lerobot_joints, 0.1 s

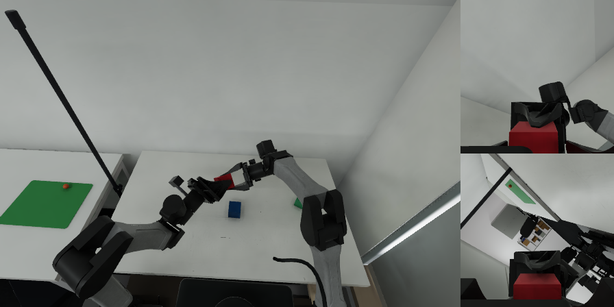R joints 20 128 111 -49 -71 74, 372 22 234, -20 93 -30, -70 -35 -63, 45. L joints -31 94 34 72 4 -52, 367 26 228, 80 -56 21, -50 -42 76, 74. Camera -85 -8 853, 69 2 -72, 5 -100 2
{"right_j1.pos": 20.0, "right_j2.pos": 127.5, "right_j3.pos": 111.1, "right_j4.pos": -49.5, "right_j5.pos": -70.7, "right_j6.pos": 74.2, "right_grip.pos": 61, "left_j1.pos": -30.6, "left_j2.pos": 94.1, "left_j3.pos": 34.5, "left_j4.pos": 71.6, "left_j5.pos": 4.4, "left_j6.pos": -52.0, "left_grip.pos": 100}

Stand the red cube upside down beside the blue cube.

{"right_j1.pos": 20.0, "right_j2.pos": 127.5, "right_j3.pos": 111.1, "right_j4.pos": -49.5, "right_j5.pos": -70.7, "right_j6.pos": 74.2, "right_grip.pos": 0, "left_j1.pos": -30.6, "left_j2.pos": 94.4, "left_j3.pos": 34.5, "left_j4.pos": 71.3, "left_j5.pos": 4.3, "left_j6.pos": -52.0, "left_grip.pos": 100}
